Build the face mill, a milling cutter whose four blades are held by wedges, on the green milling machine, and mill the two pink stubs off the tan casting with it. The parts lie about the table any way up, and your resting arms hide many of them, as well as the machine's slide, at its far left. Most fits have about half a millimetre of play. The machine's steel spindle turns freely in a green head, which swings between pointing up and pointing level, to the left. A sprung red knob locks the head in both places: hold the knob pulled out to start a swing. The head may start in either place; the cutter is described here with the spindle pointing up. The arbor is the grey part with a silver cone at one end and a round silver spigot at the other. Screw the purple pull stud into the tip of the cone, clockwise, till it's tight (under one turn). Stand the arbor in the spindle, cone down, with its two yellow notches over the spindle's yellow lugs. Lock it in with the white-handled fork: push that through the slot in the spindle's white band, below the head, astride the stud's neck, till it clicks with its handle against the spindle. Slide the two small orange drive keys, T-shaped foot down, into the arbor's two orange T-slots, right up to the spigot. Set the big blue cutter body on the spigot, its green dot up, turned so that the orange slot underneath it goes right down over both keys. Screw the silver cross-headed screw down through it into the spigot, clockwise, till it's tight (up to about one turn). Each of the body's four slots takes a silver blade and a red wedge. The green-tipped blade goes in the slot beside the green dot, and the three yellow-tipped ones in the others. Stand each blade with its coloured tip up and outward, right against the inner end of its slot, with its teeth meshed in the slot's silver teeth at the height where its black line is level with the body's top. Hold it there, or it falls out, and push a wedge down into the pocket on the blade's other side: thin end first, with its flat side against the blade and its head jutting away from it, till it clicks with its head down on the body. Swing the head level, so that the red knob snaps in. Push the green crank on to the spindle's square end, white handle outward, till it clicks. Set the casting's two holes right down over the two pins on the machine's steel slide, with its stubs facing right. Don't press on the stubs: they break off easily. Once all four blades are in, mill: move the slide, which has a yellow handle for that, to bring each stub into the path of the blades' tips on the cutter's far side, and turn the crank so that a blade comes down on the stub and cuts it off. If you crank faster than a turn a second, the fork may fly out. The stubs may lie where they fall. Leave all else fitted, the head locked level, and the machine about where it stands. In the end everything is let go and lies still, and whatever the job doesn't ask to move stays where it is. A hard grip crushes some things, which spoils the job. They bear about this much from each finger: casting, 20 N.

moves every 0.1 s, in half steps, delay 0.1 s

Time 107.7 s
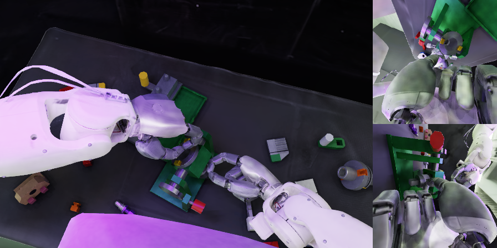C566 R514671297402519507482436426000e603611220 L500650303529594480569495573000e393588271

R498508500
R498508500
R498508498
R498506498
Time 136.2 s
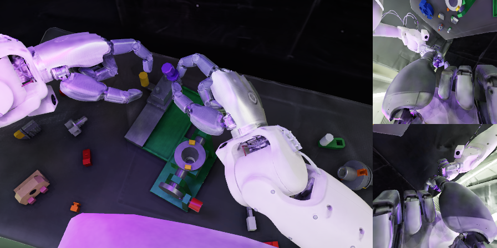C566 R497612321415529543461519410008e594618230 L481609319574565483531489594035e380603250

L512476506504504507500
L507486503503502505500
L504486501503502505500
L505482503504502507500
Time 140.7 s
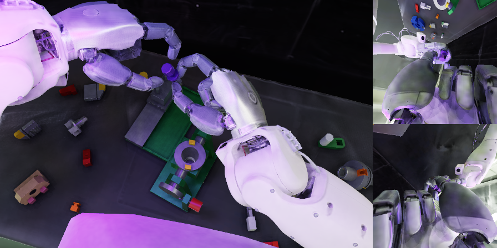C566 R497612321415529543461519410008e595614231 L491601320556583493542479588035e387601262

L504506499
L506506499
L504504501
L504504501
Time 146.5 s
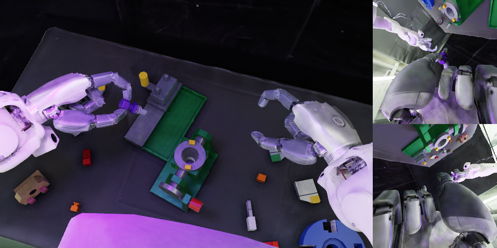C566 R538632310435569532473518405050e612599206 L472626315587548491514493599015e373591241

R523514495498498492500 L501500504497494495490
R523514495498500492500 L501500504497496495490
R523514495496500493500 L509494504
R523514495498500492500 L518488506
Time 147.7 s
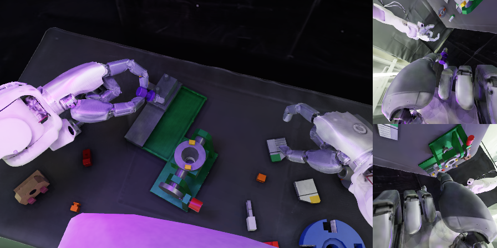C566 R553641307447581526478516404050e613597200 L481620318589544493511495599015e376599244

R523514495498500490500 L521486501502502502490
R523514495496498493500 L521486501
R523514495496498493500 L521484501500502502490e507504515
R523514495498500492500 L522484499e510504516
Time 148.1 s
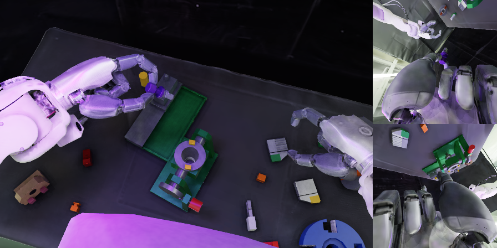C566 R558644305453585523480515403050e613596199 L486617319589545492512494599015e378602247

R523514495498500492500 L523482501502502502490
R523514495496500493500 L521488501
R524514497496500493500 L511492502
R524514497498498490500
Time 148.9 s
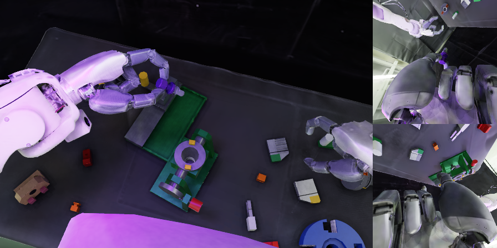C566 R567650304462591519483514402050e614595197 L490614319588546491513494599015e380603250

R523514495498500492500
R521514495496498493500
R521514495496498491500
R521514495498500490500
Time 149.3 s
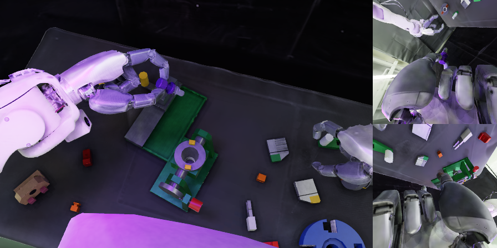C566 R573654302468593517484512402050e614595196 L490613319588546491513494599015e380603250

R523514495498500492500
R525514494496500493500
R523516495496500493500
R523514495496498493500
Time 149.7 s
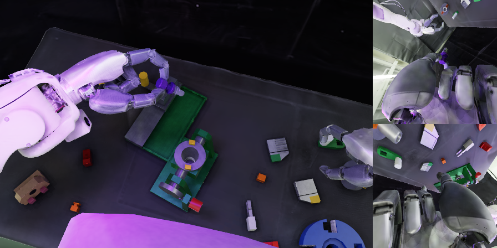C566 R577657301474595515485511402050e614595196 L490613319588546491513494599015e380603250

R523514495496498491500
R521514495498500490500
R521514495498500492500
R523514495496500493500
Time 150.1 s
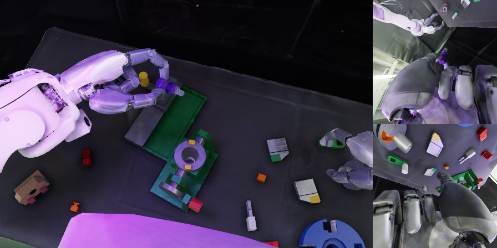C566 R582660300480597513487510401050e614595196 L490613319588546491513494599015e380603250

R523516495496500493500
R523516495498500492500
R521514495498498492500
R521514495496498493500
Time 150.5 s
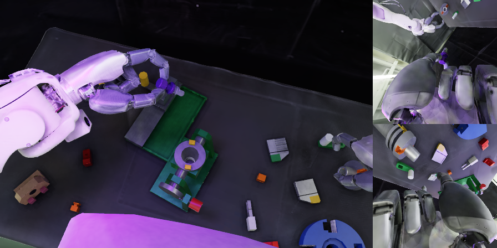C566 R587663299486598510488509401050e614595196 L490613319588546491513494599015e380603250

R521514495496500493500
R520514496498500492500
R512508497
R510510498499500496500
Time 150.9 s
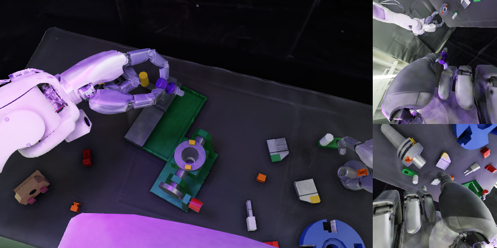C566 R591666298491599508489507401050e614595196 L490613319588546491513494599015e380603250

R512514499
R510514500499498496500
R508512498
R508512498497500497500
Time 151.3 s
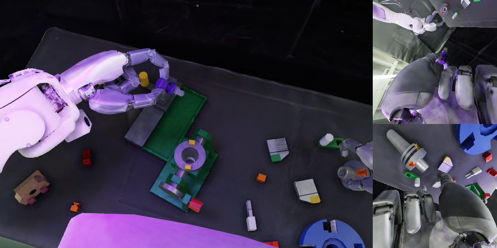C566 R594669298494600508489507401050e614595196 L490613319588546491513494599015e380603250

R508512498
R506510501
R506508501500500498500
R506508499
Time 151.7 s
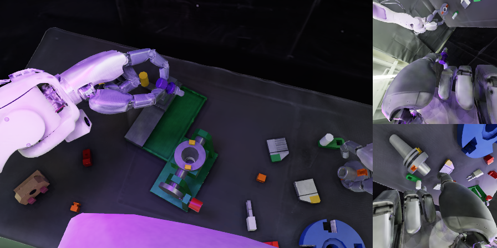C566 R595671297495600506489506401050e614596197 L490613319588546491513494599015e380603250

R506508499500500498500
R504506499
R502504500500500498500
R504506499
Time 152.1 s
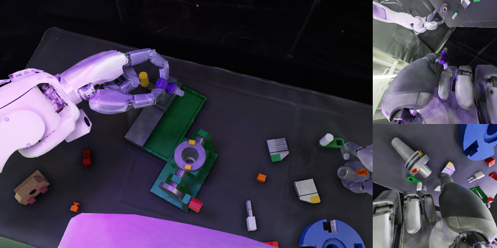C566 R596672297497600506489506401050e613596197 L490613319588546491513494599015e380603250

R504506499500500498500
R504506499
R504506501500498498500
R504506501
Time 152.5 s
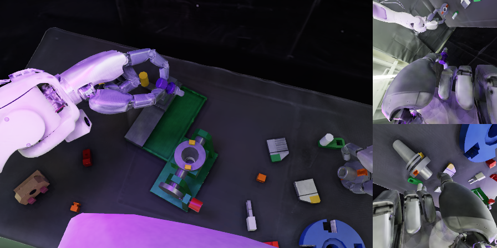C566 R597673297497600506489505401050e613596197 L490613319588546491513494599015e380603250

R504504499500500498500
R504504499
R504506499
R504506499
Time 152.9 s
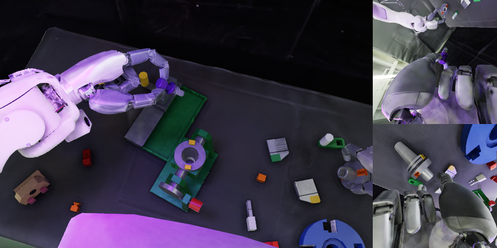C566 R598674297499600505490505401050e613597198 L490613319588546491513494599015e380603250

hold
hold
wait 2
R500506502499498504500
R503510503496498511500
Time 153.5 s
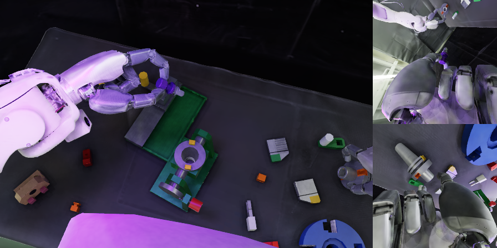C566 R598675297498600505490505401050e613597198 L490613319588546491513494599015e380603250

R505510503497500513500
R505510503498500511500
R503508503498498511500
R501504504497498507500
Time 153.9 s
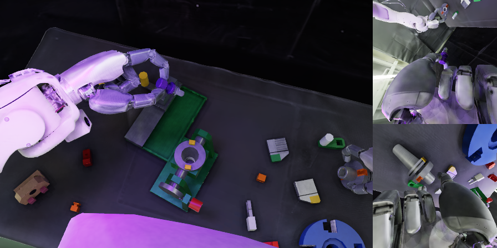C566 R600678297490599503491502400050e613598200 L490613319588546491513494599015e380603250

R498504502
R498506500
R500508500
R500508500
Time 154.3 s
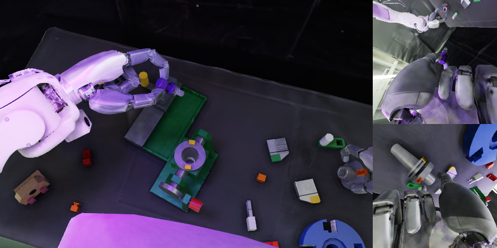C566 R599679297488599502492501400050e613599201 L490613319588546491513494599015e380603250

R500506500
R500506502
R498508502
R498508500
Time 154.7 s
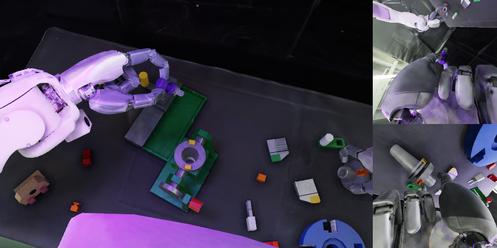C566 R599680298488599502492501400050e612599202 L490613319588546491513494599015e380603250

R500504500
R500504500
R500506500
R500508500
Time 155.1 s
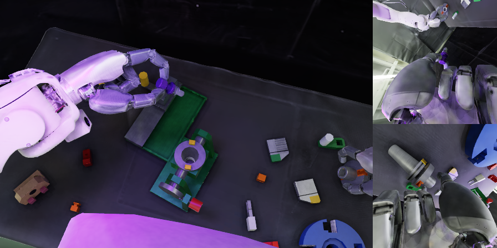C566 R599681298488599502492501400050e612600202 L490613319588546491513494599015e380603250

R500506500
R500502500500500500460
R500500502502500500460
R500500502502500500474
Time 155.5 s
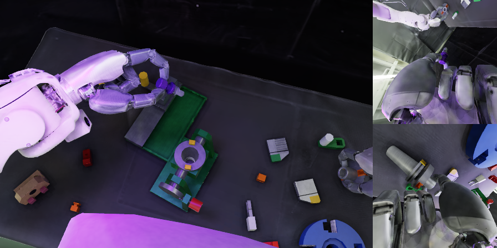C566 R599682297488599502492501400029e612600203 L490613319588546491513494599015e380603250

R500500500500500500475
R500500500500502500475
hold
hold
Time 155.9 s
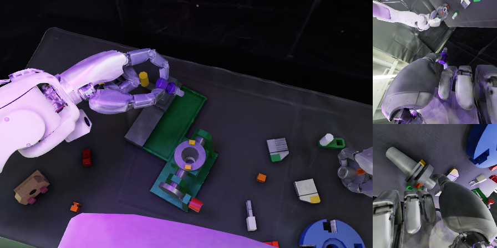C566 R599682298488599502491501400028e612600202 L490613319588546491513494599015e380603250

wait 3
R500488500 L502502502502498500490
R498476502498500502490 L505506505502494498490
R499470504499500504490 L507506505501492496490
R497470503 L507506505503492497490
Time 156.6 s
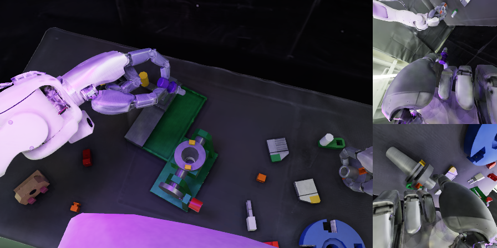C566 R599679298486599502491500400028e612599202 L491614319589545494510493599015e380604250

R497470503499500504490 L507506505503492497490
R497470503 L507506505503492495490
R498472502499500504490 L506506507503492497490
R499474504 L505506505503494497490
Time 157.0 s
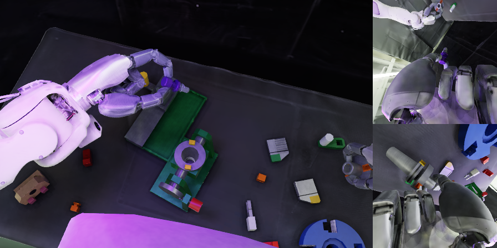C566 R598673298484599500491499400028e613597201 L492615321590543501504490599015e381607250

R495474505499500506490 L507504503503492495490
R491474506498500511490 L507502503503490495490
R491474506498500511490 L507502503503492495490
R489472507498500511490 L507502503503492495490
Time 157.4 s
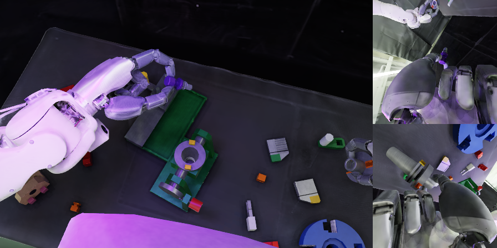C566 R597668299478597499491497400028e613596201 L494616321591540508497487599015e382609250

R492472508497502513490 L507504503505490495490
R492472508497500513490 L507504503505490493490
R493480506497500507490 L504502501501494496490
R493480506498500509490 L504500499501494496490
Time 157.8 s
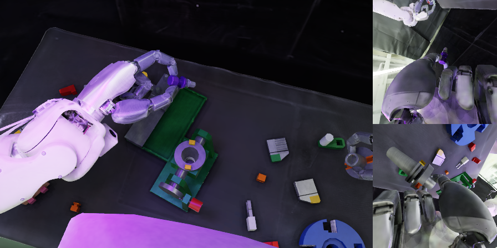C566 R595663300469595497491494401028e613596202 L495617322592536515490484598015e384612250

R489476507499500513490 L504498499505492493490
R490474508499500513490 L504500499504492491490
R490474508497500513490 L506500499502490491490
R487474507497500513490 L506498499503490493490
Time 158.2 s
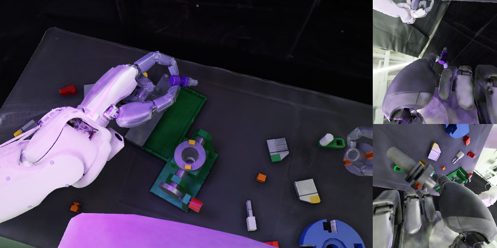C566 R593658301462593496491492401028e613596203 L496616322593531521484482597015e385614250

R489478507498500511490 L503498497503494493490
R491478506498500511490 L503498495502494491490
R489474507497500513490 L503496495502492491490
R490472508497500513490 L503496495502492491490
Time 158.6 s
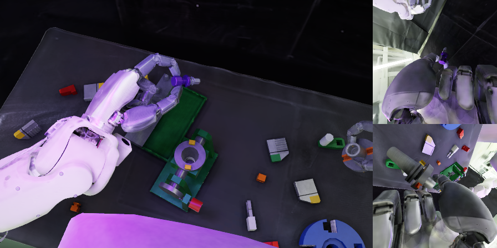C566 R591653302453588493492488401028e613595204 L497616321593525528476482595015e387618249

R490474508497500513490 L503496493502492491490
R487474507497502513490 L503496493502492489490
R489478507498500511490 L501496496502494491490
R491478506498500511490 L501496494502494491490
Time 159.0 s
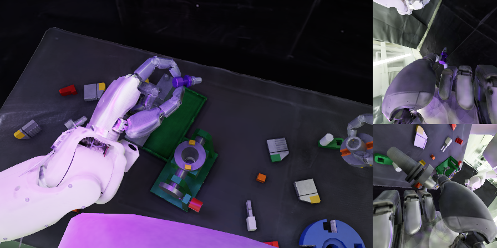C566 R589648304445583491492485401028e612595206 L497615320593518533470482594015e388620248

R489474507497500513490 L500494492502492489490
R490474508497500513490 L500494492500492490490
R488474509497500513490 L500494492500494490490
R487474507497500513490 L500494492502494489490
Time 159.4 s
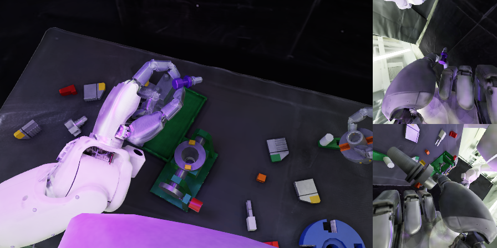C566 R587643305437577489494482402028e612595208 L498613318592510539463483591015e390624247

R491478504498500511490 L501496494502494491490e517534476
R491478506498500511490 L503498495500494492490e524542472
R489474507497500513490 L507500494500496490490
R487472507497500513490 L507496496500496490490
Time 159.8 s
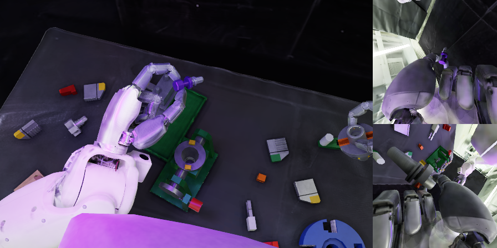C566 R585638306431571488495479402028e612595210 L498612317590503543458485590015e394630243

R489474507497500513490 L507494496502494491490e533540472
R489474507497500513490 L507496496502494489490e539546463
R489478507498500511490 L507500496498496490490
R489478507498500511490
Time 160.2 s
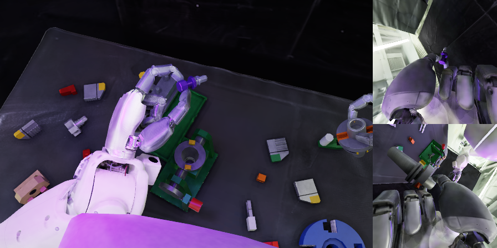C566 R583633307424564486497476403028e611595212 L500612316589497546454488588015e400637238

R489474507497500513490 Le517520474
R489474507497500513490 Le521524467
R489474507497500513490
R490474508497500513490
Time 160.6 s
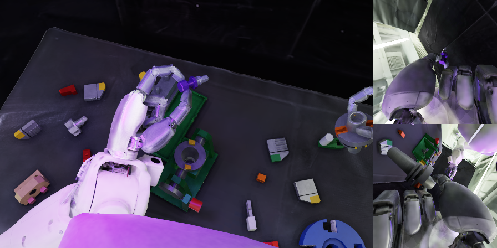C566 R581628309419556485499473404028e610595214 L500612316588496546453488588015e403640235

R491478506498500511490
R489478505498500511490 Le520520471
R489474507497500513490 Le522522469
R489474507497500513490
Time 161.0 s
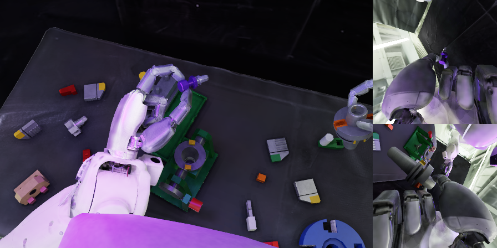C566 R579623310414548484502471404028e610595215 L500611316588496547453488588015e404642233

R487474507497500513490
R487474507497500513490
R491478506496500511490
R491478506496500511490 Le516514478
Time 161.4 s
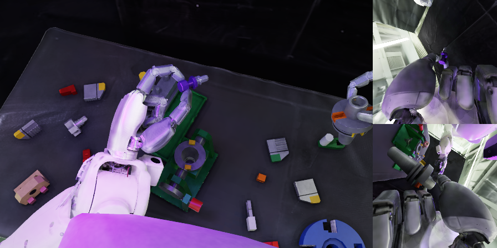C566 R577618311410539483504469405028e609596217 L500611316588496547453488588015e405643232

R489474507497500513490 Le518514478
R489474507497500513490
R489474507497502513490
R489474507497502513490
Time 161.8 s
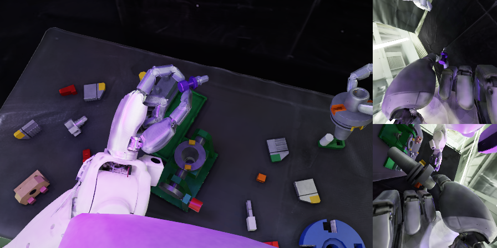C566 R575613313406530483507467406028e609596218 L500612316588496547453488588015e407644229

R491480504498500511490
R489478505499500513490 Le516510482
R487476507497500515490 Le516512480
R487476507495500515490e498490509
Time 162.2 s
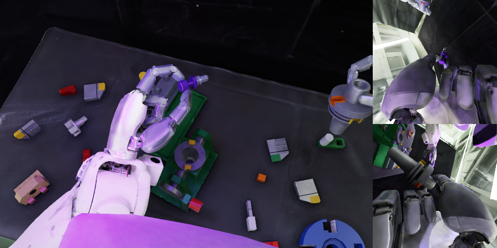C566 R573608314404521483509466406028e608596219 L500611316588496547453488588015e409645228

R487476507495500515490e498488509
R489476507499500513490
R485478507497500515490
R482478510494500520490 Le515508482
